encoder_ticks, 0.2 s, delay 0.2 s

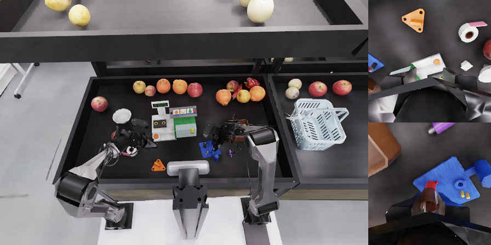R joints 14 120 -61 25 24 -72, 372 -168 57, 21 21 -95, -89 45 -10, 27. L joints -21 86 -48 -1 35 0, 304 180 202, 38 -15 -91, 35 94 -1, 49. Camera -160 -4 1084, 54 0 -84, -3 -100 -2
2206,3412,1357,2329,2320,1230,27,1806,3021,1499,2039,2449,2047,49

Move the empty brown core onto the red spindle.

2213,3476,1227,2209,2476,1367,0,1806,3021,1499,2039,2449,2047,49
